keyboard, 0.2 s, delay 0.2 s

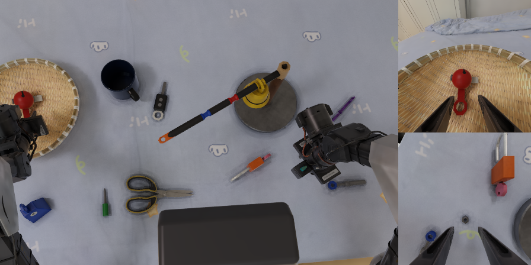R 272 944 146, 0 100 -1, -55 1 84, 41. L -441 933 266, -24 72 65, 97 11 23, 38. Camera 1002, 0 97 23, 100 0 0

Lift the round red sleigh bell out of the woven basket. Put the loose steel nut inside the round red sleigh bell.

L> a5 f2 e1 j2
